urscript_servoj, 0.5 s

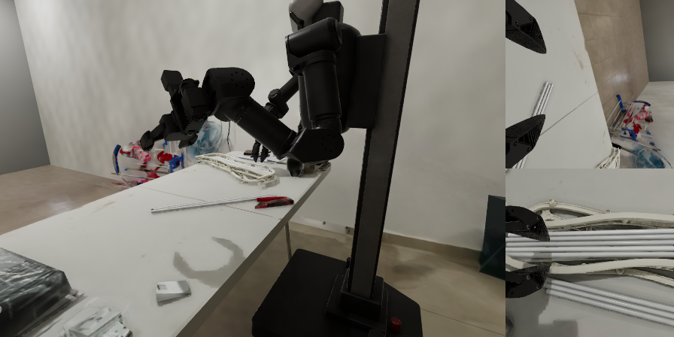R joints 84 -126 -51 -110 -159 8 -39, 378 -178 80, 7 22 -97, -32 -92 -23, 38. L joints 11 16 46 -132 -18 55 -81, 380 455 255, 77 -29 -57, -37 -93 -3, 92. Camera -223 1008 421, 45 -85 -28, -88 -47 0
servoj([1.4645, -2.2020, -0.8857, -1.9211, -2.7730, 0.1343, -0.6768]) # right
rq_move(150) # right
servoj([0.1981, 0.2874, 0.8067, -2.2998, -0.3116, 0.9535, -1.4058]) # left
rq_move(0) # left

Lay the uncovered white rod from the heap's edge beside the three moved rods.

servoj([1.5205, -2.2556, -0.8789, -1.8394, -2.7555, 0.1442, -0.6117]) # right
rq_move(222) # right
